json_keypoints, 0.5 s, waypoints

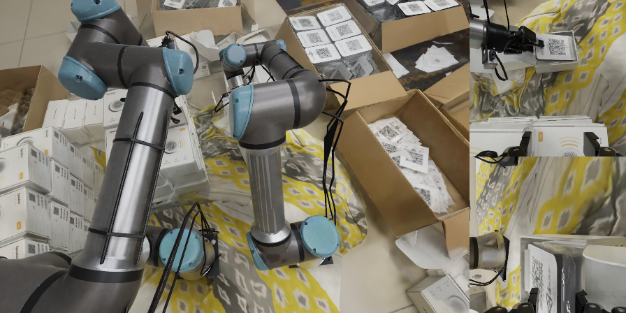R 456 -62 114, -77 -24 -59, 57 15 -80, 39. L 372 181 410, 4 -25 -97, -99 -15 0, 56. Camera -111 41 973, 46 -2 -89, -9 -100 -2
{"right": {"points": [548.1, -33.9, 185.3, 439.0, -66.7, 137.5, 472.7, -57.6, 90.4]}, "left": {"points": [367.4, 211.4, 525.7, 334.1, 175.0, 409.9, 409.2, 186.7, 409.6]}}

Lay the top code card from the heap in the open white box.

{"right": {"points": [571.2, -37.6, 230.8, 462.7, -69.9, 181.5, 497.1, -60.6, 134.7]}, "left": {"points": [367.5, 211.4, 525.7, 334.2, 174.9, 409.9, 409.3, 186.7, 409.5]}}
